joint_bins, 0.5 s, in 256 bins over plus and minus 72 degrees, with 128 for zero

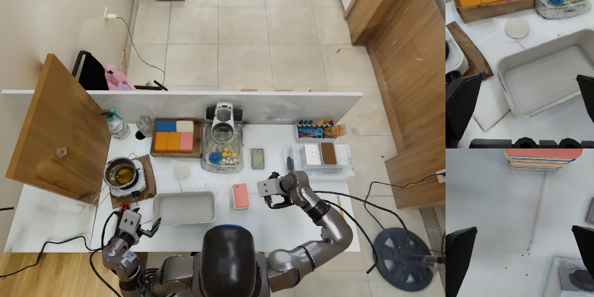R joints -61 -75 39 -21 16 37 86, 237 -157 169, -7 27 -96, 98 17 -3, 82. L joints 17 40 72 -48 -12 76 -83, 158 272 185, 72 -34 -60, -37 -92 8, 82. Camera 67 27 1037, 37 -1 -93, 1 -100 1

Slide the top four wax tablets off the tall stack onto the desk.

109 137 151 132 122 102 130 255 128 128 128 128 128 128 128 255
